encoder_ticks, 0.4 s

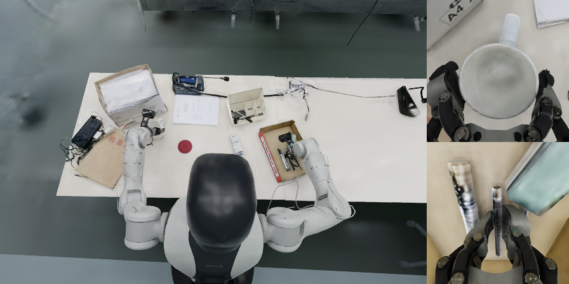R joints -55 -25 49 -82 -26 -9 71, 387 -452 16, 8 3 -100, 35 -94 0, 11. L joints 66 -64 -88 -83 60 -13 -65, 531 362 75, 55 -11 -83, -20 -98 0, 95. Camera 50 2 1277, 31 0 -95, 2 -100 0
1419,1758,2607,1113,1755,1943,2856,11,2795,1318,1045,1100,2736,1899,1305,95

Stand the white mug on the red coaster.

1441,1791,2596,1074,1790,1960,2879,0,2793,1321,1040,1080,2728,1904,1282,55
